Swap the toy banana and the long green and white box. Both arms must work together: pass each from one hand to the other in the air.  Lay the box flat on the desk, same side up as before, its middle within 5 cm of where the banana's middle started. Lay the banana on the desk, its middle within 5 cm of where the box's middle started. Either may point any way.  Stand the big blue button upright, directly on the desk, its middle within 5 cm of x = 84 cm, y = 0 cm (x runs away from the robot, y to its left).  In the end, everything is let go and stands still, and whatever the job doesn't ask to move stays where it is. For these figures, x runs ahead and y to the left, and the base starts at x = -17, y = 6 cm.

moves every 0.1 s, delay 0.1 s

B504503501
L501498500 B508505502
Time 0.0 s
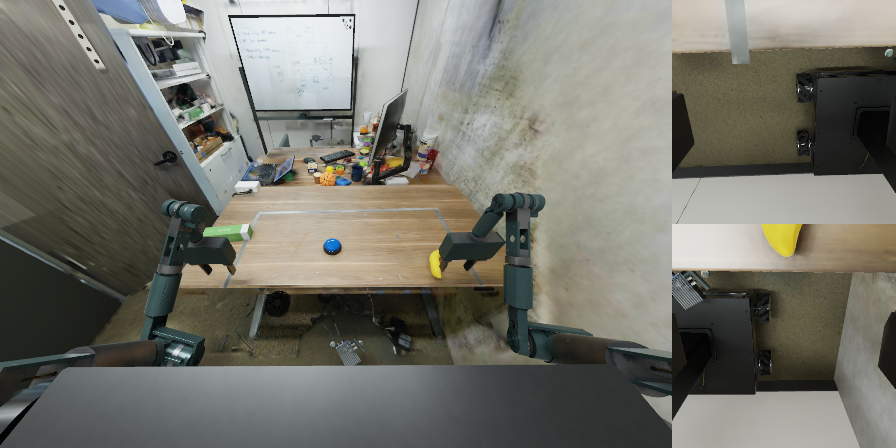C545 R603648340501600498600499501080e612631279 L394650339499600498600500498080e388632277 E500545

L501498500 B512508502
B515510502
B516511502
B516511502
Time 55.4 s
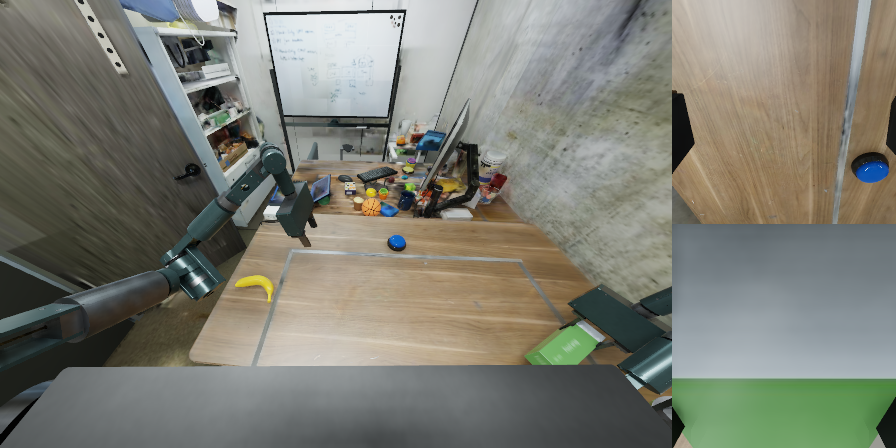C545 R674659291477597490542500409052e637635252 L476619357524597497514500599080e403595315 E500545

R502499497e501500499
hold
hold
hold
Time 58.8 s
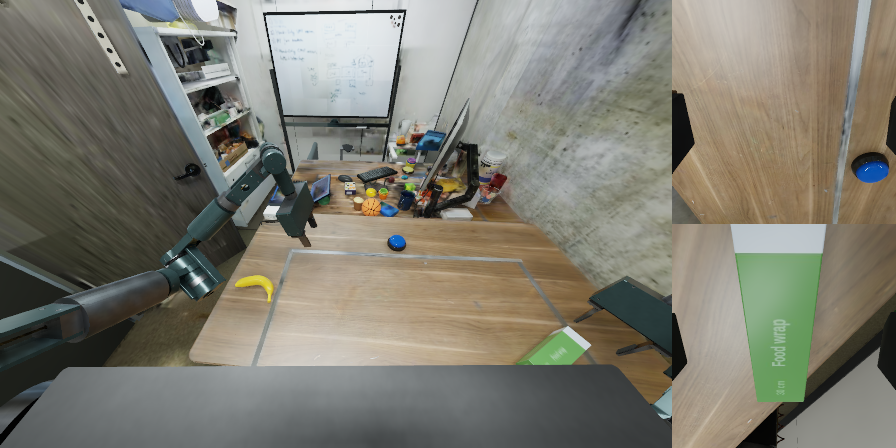C545 R677642290478597489543499410080e650627248 L476619357524597497514500599080e403595315 E500545

R502495501
hold
hold
hold
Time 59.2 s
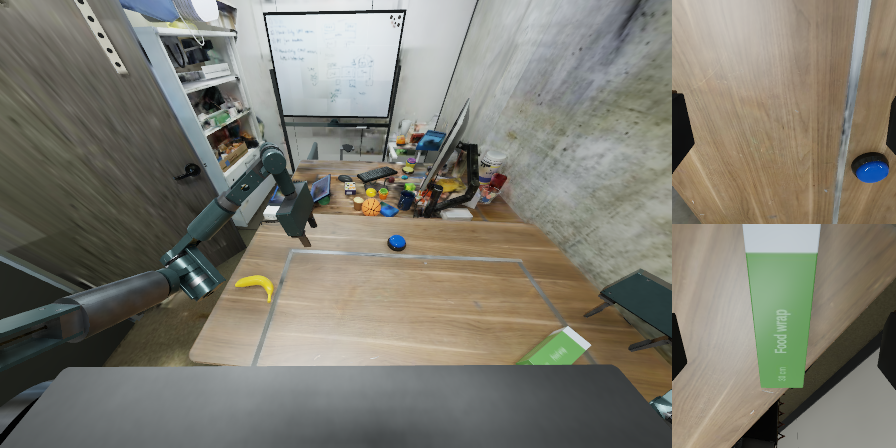C545 R678639291480597490543499410080e653625250 L476619357524597497514500599080e403595315 E500545

hold
hold
hold
hold
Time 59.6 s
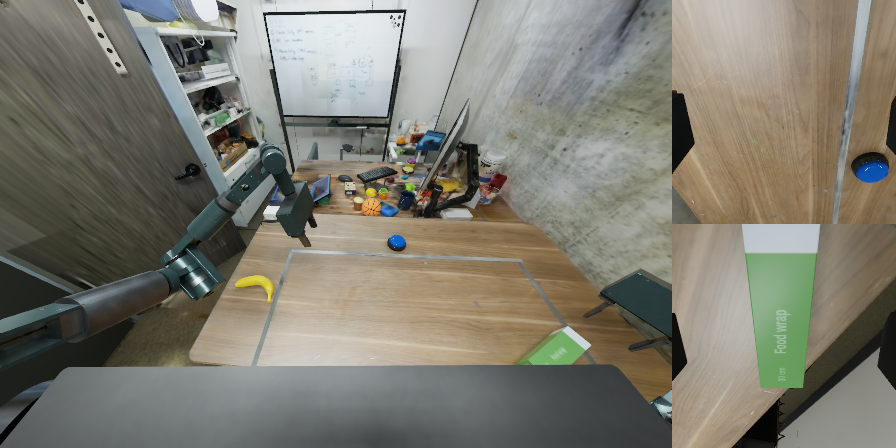C545 R678639291480597490543499410080e653625249 L476619357524597497514500599080e403595315 E500545

hold
hold
hold
hold
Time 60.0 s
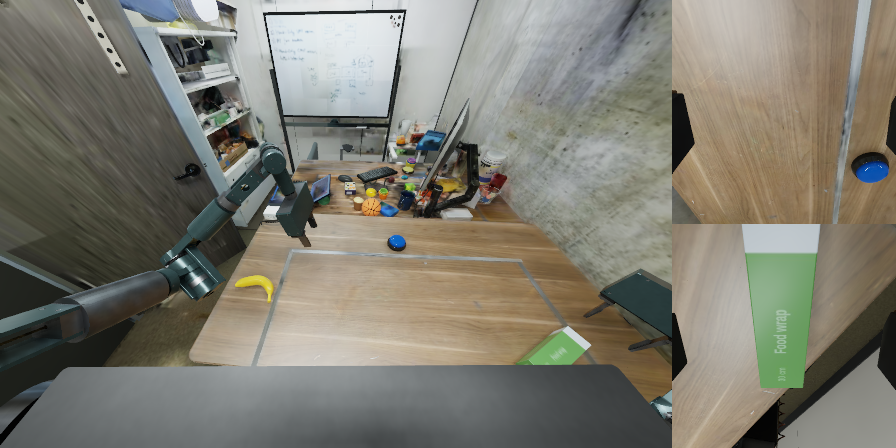C545 R678639291480597490543499410080e653625249 L476619357524597497514500599080e403595315 E500545

hold
hold
hold
hold
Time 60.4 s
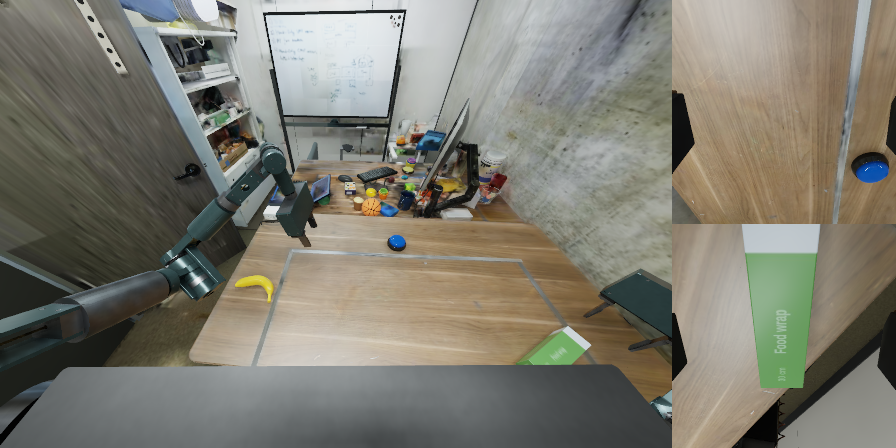C545 R678639291480597490543499410080e653625249 L476619357524597497514500599080e403595315 E500545

done
